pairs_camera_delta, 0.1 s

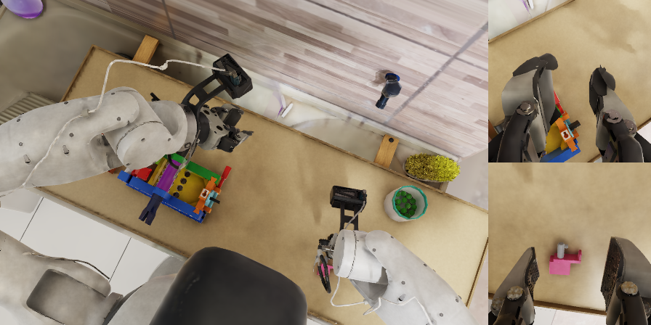R 205 182 961, 2 10 100, 99 16 -3, 55. L -7 -62 816, 62 -6 78, 58 71 -41, 25. Camera 1060, 0 -21 -98

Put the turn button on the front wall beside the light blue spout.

R: position x=-1 y=+7 z=-3 rotation rx=-1.4 ry=+0.0 rz=+1.5 grip=+1 | L: position x=+0 y=+0 z=+0 grip=+2
